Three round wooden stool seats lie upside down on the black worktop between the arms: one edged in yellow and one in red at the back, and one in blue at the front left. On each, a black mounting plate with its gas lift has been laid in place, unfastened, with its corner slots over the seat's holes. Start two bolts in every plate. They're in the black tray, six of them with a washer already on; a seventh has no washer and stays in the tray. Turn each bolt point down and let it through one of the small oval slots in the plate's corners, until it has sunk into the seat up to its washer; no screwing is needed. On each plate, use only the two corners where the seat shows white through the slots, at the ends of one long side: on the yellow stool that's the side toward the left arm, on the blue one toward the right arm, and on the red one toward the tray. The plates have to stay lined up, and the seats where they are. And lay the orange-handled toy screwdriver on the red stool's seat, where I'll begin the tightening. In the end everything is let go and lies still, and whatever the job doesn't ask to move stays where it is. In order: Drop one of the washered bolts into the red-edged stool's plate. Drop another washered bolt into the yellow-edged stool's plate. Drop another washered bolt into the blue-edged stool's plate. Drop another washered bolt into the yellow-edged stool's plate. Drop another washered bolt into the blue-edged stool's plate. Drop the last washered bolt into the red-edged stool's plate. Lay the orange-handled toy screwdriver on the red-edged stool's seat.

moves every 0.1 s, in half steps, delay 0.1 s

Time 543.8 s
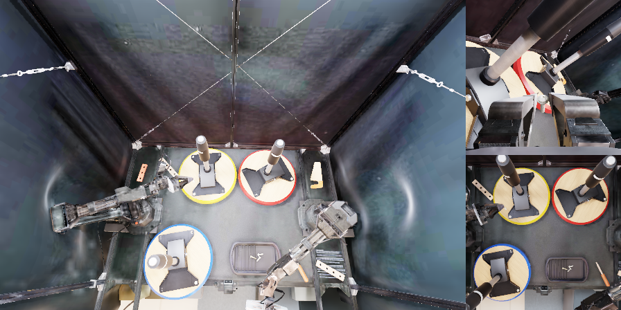C564 R531749188483541411598501482019 L454752344585526546450569553010

L479512585541482515491
L480516587538482518491
L489510561523486512491
L491512563522488514491
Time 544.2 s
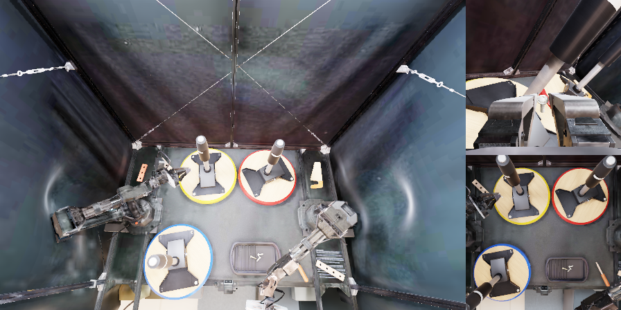C564 R531749188483541411598501482019 L450755356578523558440552561010

L492520570527490518491
L492516566523490516491
L493520567523490518491
L496524572524492521491
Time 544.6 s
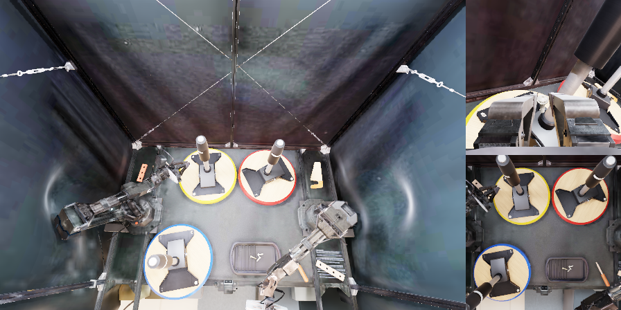C564 R531749188483541411598501482019 L448759365572523565432538562010

L496522572522492520491
L498522575522494520491
L505526576522498520491
L504534582521498522491
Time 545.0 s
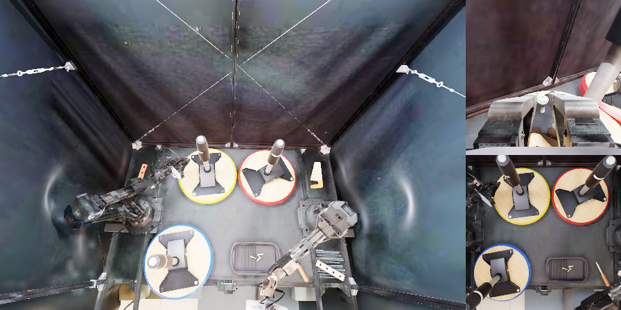C564 R531749188483541411598501482019 L446766375567526570425521563010

L508538579518498519491
L509540565515500517491
L511534557512500514491
L508528547509500510491
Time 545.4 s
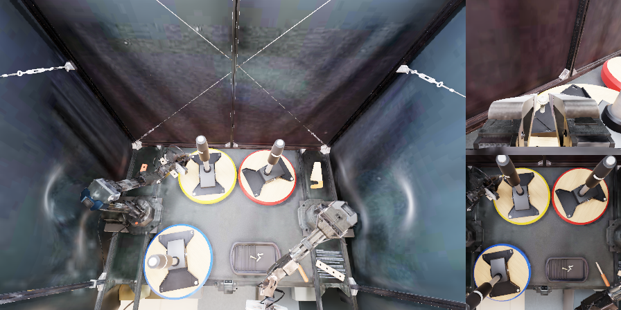C564 R531749188483541411598501482019 L447776385563530572424506564010

L506516542508500506491
L507514534507500503491
L505510528506500502491
L504508526
